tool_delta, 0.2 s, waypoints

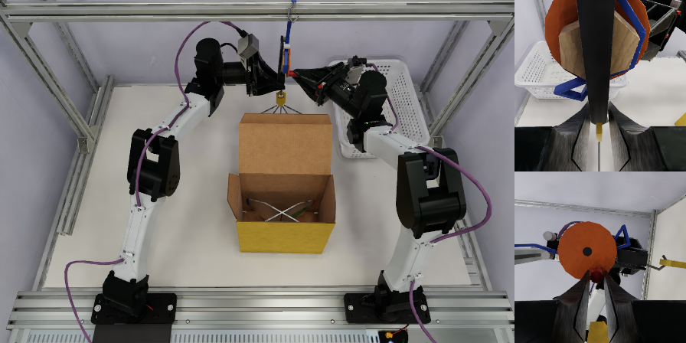R 99 646 669, -68 -8 73, -3 100 9, 14. L 57 696 693, 100 -5 0, 0 -5 -100, 18. Camera 954, -1 86 51, 100 1 0

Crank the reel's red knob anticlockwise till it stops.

R515517519500494497486 L523506502506503501482
